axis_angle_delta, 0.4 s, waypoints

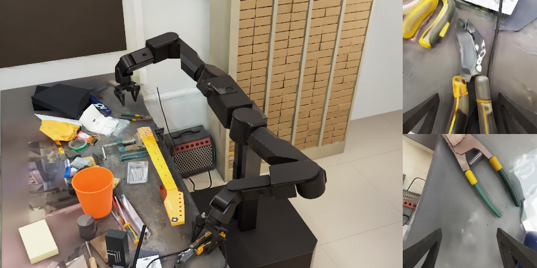R 462 -456 59, -4 21 -98, 90 43 5, 70. L 408 530 17, 62 31 -72, 45 -89 1, 76. Base. Camera 769 1609 1267, -26 -78 -56, -95 32 0

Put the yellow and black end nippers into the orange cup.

right position: 0.0 0.1 0.0; rotation: -0.14 0.02 0.99 0.2; gripper: 7.1
left position: 0.1 -0.3 0.2; gripper: 1.1
base: 0.0 0.0 0.0
